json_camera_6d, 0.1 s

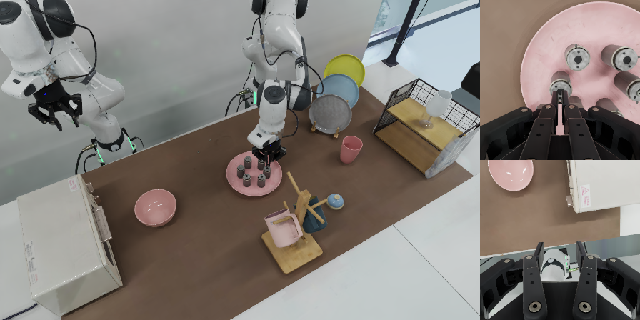R -507 -104 971, 0 63 78, -94 27 -21, 44. L 109 12 1285, 1 63 78, -100 -3 3, 7. Camera 1100, 0 -63 -78
{"right": {"position": [-0.507, -0.104, 0.971], "rotation": [0.341, 0.731, -0.590, -0.940, 0.267, -0.212], "gripper": 0.044}, "left": {"position": [0.109, 0.012, 1.285], "rotation": [-0.039, 0.779, -0.626, -0.999, -0.027, 0.029], "gripper": 0.007}}

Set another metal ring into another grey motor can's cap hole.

{"right": {"position": [-0.507, -0.104, 0.971], "rotation": [0.340, 0.731, -0.591, -0.940, 0.267, -0.211], "gripper": 0.044}, "left": {"position": [0.109, 0.015, 1.288], "rotation": [-0.035, 0.779, -0.627, -0.999, -0.027, 0.023], "gripper": 0.000}}
